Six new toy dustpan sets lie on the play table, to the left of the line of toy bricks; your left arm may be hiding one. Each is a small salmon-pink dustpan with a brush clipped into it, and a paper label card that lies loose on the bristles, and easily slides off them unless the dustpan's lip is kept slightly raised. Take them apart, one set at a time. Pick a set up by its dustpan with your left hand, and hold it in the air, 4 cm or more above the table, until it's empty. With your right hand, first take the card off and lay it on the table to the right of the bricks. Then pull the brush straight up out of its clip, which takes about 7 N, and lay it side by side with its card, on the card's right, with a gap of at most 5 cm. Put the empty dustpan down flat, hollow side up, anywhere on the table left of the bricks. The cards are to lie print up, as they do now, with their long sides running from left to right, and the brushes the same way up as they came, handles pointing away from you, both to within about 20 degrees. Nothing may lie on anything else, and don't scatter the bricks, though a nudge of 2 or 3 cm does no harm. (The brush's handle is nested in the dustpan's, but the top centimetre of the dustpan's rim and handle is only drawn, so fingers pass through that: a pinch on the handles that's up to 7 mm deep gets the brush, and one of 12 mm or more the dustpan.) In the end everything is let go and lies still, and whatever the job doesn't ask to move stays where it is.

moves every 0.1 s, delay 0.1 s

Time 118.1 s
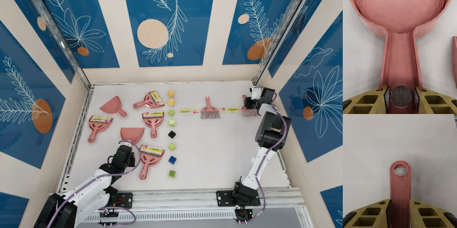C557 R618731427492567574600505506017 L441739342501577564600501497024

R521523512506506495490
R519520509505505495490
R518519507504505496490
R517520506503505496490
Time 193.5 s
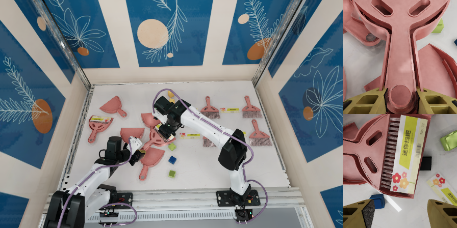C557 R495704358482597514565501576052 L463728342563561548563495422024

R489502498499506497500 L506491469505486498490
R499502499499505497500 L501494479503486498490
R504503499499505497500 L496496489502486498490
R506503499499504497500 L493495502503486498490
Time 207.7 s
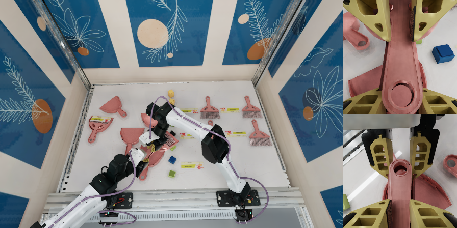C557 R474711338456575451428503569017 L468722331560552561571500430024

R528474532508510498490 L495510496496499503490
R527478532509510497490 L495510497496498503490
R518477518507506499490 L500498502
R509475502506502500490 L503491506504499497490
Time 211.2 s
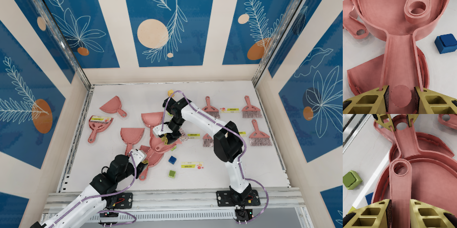C557 R493712347452579462450511586017 L466725330557557559572500431024

R546469508512555510490
R543474509512558509490
R543480514511561508490
R547483517510564508490
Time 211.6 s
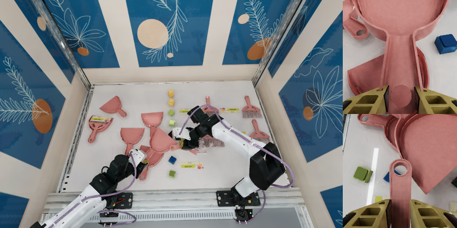C557 R514710340440580498505506600017 L466725330557557559572500431024

R551483518511565508490 L500491502
R555482516511566508490 L499483504
R558482516512567507490 L496475519499502500490
R560484513512567506490 L493475531498504501490
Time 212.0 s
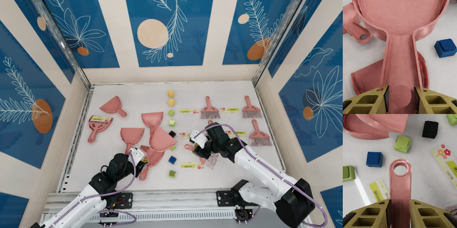C557 R530711338447579531554503584017 L466721332557556560573500431024

R561490510511565505490 L489485550497508502490
R565498507510565504490 L492490560498514501490
R563516505508559503490 L495489569501518499490
R559529503508552502490 L498483574505521498490
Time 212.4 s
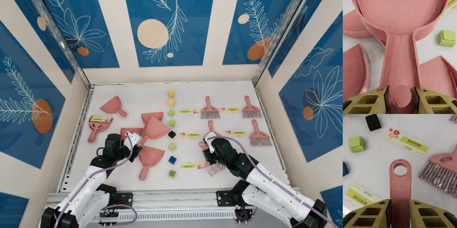C557 R546713336475575561593501538017 L458720352552567552574494434024

R547540505509541501490 L498479576508521498490
R534542507510531502490 L496481577508520498490
R519534512512521504490 L493489573504519499490
R505524517515514507490 L491498566499518500490
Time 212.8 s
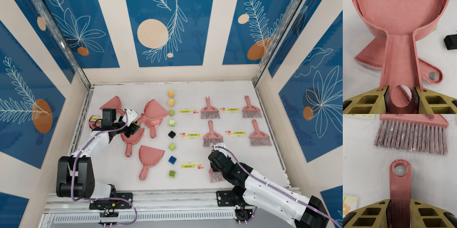C557 R558731333497578562599495511017 L454713378559564550565499424024

R496510520515509508490 L490503561495517500490
R494503518513506507490 L489506557493516500490
R498500511508504505490 L489513552491515500490
R500499507506503503490 L489520547489514499490
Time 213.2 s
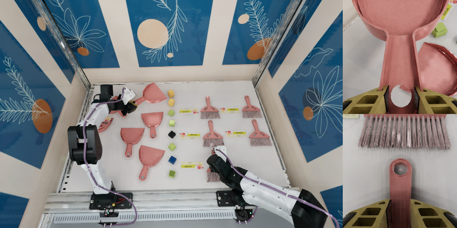C557 R558738336499572569600499503017 L449709408562564546555506417024

R502498504504502502490 L493535531487512499490
R502498503503502501490 L495546517485510498490
R502498503503502501490 L500561496484507497490
R502498503503502500490 L502568488486505496490
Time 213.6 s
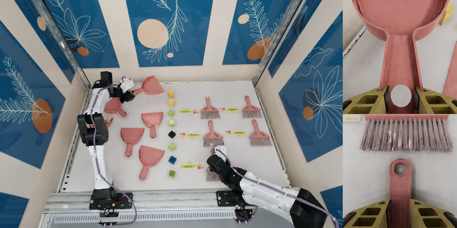C557 R557738337498571571600500503017 L444715426563567540547508412024

R502498503503502500490 L501568482487504497490
R502498502 L500567484490503498490
R503498502 L498557488492502498490
R503498502 L498548488493501499490
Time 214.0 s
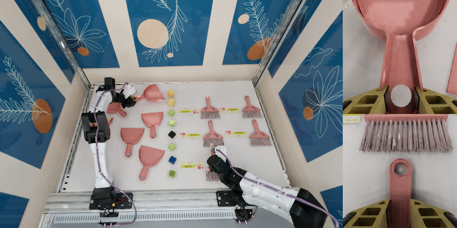C557 R558738337498570571600501502017 L444731424563570532544501410024

R502498502 L498535490494501499490
R501497501 L499527490495500498490
R500497501 L499525490494500498490
R500497501 L499526489493500498490
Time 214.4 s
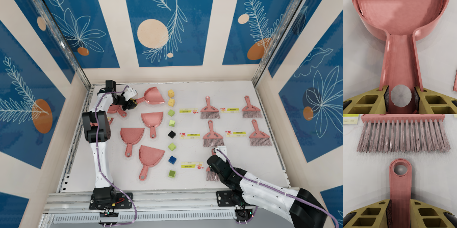C557 R558738337499570572600500501017 L444733424563570532544502410024

R500498501 L499524488493500498490
R499498501 L499524489493500498490
R499498501 L500522489493500498490
R499498501 L501516492495500498490
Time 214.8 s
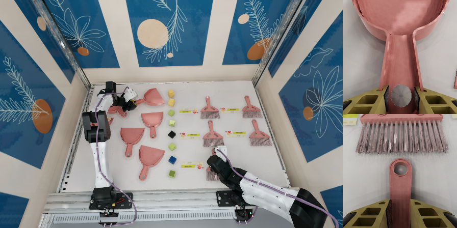C557 R558738337500569572600500500017 L443737423563571531544500410024

R499498501 L502507494497501498490
L502500497
L502500497
L502499497
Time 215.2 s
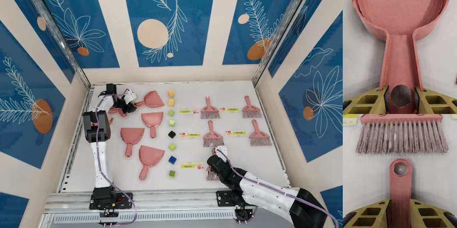C557 R558738337500569572600500500017 L443740422564571529544498410024

L502499497
L502499498
L501499498
hold
hold
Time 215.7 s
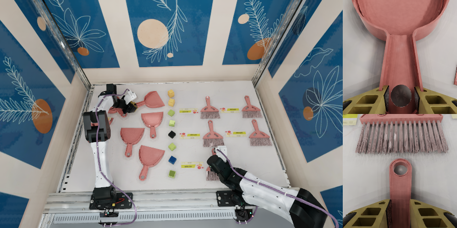C557 R558738337500569572600500500017 L443740421565571528543497410024

hold
hold
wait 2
R499499500500500500521 L500499501500499501528
R499499500500500500521 L500499501500499501528
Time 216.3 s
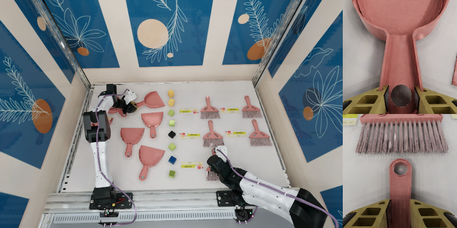C557 R558738337500569572600500500018 L443740421565571528543496410025

R499499500500500500518 L500499501500499501523
hold
hold
hold
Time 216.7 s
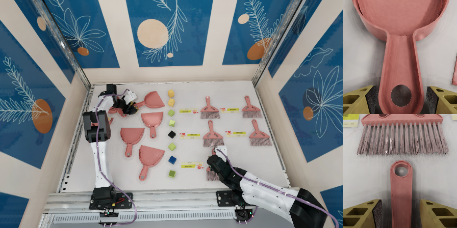C557 R558738337500569572600500500037 L443740421565571528543496410050

hold
R500490500 L500490501
R500481500 L500481501
R500466500 L500465501
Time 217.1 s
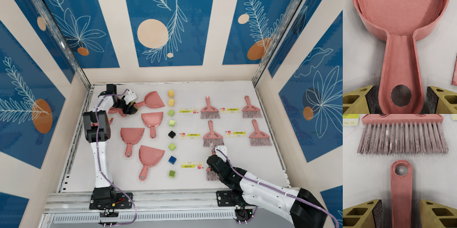C557 R558736337500570572600500501037 L443740421565571528543495410050

R502457499 L499449503
R502463499497498499500 L497447501502499501500
R501474499494496497500 L495453496502497500500
R486484507486486495500 L480465478501490499500
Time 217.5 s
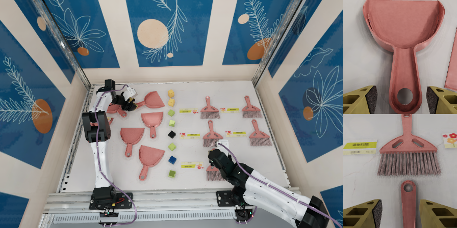C557 R556720339497567575600504501037 L443731422565571528544495410050

R470485516478476494500 L465469467503483498500
R451483527472465493509 L447472457506475498500
R438481530469457493509 L435471464513470499500
R434481527469453492509 L431473468516468501500
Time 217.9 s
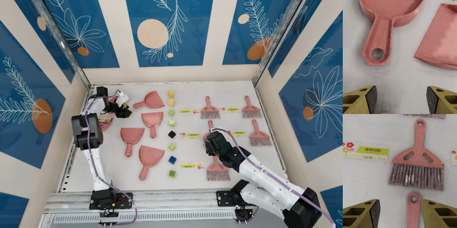C557 R549712348493580560599497517043 L434729405562571532558486420050

R436482523469452491500 L431475470517467502500
R449486513473458490505 L432477470516467503500
R462492506475464489500 L431478467516467503500
R479501494478473490500 L431479467515468504500
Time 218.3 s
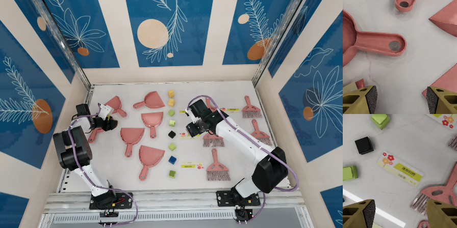C557 R528702364483592535584494555051 L414728388549568555582488443050

R488505488481479491500 L432480466515468505500
R497509483485487494500 L441480472513473506500
R500510482488491497500 L449481476512477507500
R500511484490494499500 L462481487511484507500
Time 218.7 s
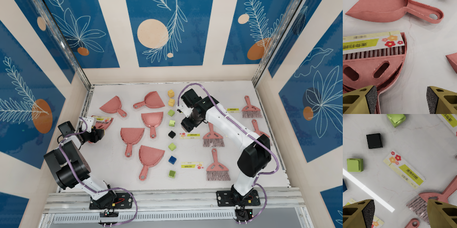C557 R524700366487596523572494569052 L396727374528564572595489472050

R498510487492496501500 L472483492509488507500
R496509490493497501500 L482484499507493507500
R496509491493498502500 L487485502507496507500
R497509492494498501500 L490485504506497507500
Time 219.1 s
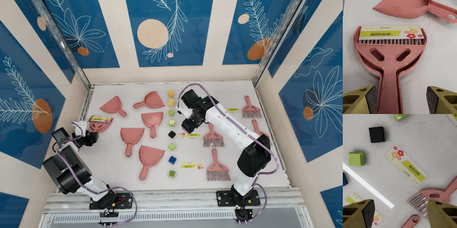C557 R524701364487597520570495571052 L390726370520562576598491482050

R498508494495499501500 L491486503506497507500
R499506496497499500500 L492486503505498506500
R500504498 L492487503505498506500
R501503499 L492488503505498506500
